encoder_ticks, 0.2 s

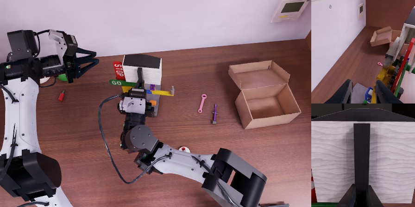R joints 54 104 62 66 65 -21, 380 21 325, 96 -22 16, -22 -98 0, 12. L joints 7 115 120 -55 72 49, 465 153 360, 32 -92 -24, -94 -33 0, 24. Camera -1 1 919, 47 -3 -88, -9 -100 -2
2661,3237,2752,2798,2792,1804,12,2124,3351,3409,1417,2865,2604,24

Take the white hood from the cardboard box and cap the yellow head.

2669,3264,2798,2775,2800,1800,0,2124,3351,3409,1417,2865,2604,25
